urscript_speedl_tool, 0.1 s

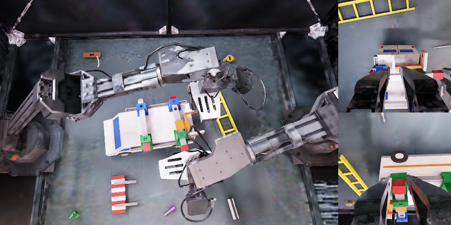R 54 679 115, -3 97 26, -99 1 -14, 19. L 81 630 246, 0 100 -2, 16 -2 -99, 15. Camera 822, 1 94 34, 100 -1 0

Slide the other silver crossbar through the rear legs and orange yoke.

speedl(in_tool([-0.007, -0.002, 0.002, 0.00, 0.00, 0.00]), a=5) # right
rq_move(255) # right
speedl(in_tool([0.002, -0.013, -0.001, -0.03, -0.03, -0.07]), a=5) # left
rq_move(199) # left
